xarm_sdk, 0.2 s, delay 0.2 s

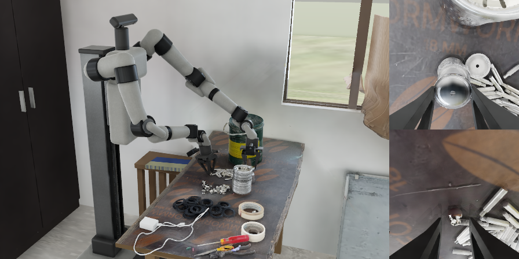R 338 146 24, 21 0 -98, 31 95 7, 29. L 533 150 75, 3 -20 -98, -99 -14 0, 40. Camera 908 -1658 924, -32 88 -34, 94 34 0
right.set_servo_cartesian([337.7, 145.8, 23.7, 176.2, 11.3, 161.0])
right.set_gripper_position(278)
left.set_servo_cartesian([532.6, 150.0, 74.6, -179.8, -11.9, -82.2])
left.set_gripper_position(376)

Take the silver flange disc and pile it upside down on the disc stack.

right.set_servo_cartesian([336.7, 147.0, 20.0, 176.2, 11.2, 161.6])
right.set_gripper_position(276)
left.set_servo_cartesian([533.5, 148.2, 67.4, -180.0, -12.3, -82.3])
left.set_gripper_position(334)
